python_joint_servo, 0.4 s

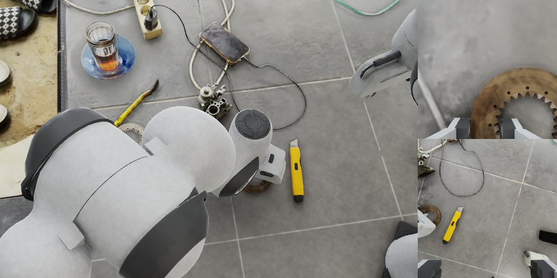R joints -25 -39 -13 -157 -10 119 53, 325 -308 324, 0 0 -100, 22 -97 0, 78. L joints -3 34 2 -130 -5 163 24, 304 -37 11, 0 1 -100, -49 -87 -1, 24. Camera 4 106 994, 38 -7 -92, -19 -98 0
right.servo_j([-0.445, -0.684, -0.230, -2.742, -0.169, 2.069, 0.932])
right.gripper.move(0.078)
left.servo_j([-0.059, 0.586, 0.041, -2.263, -0.079, 2.840, 0.413])
left.gripper.move(0.024)

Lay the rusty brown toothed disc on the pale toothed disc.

left.servo_j([-0.035, 0.439, 0.060, -2.343, -0.070, 2.773, 0.445])
left.gripper.move(0.000)
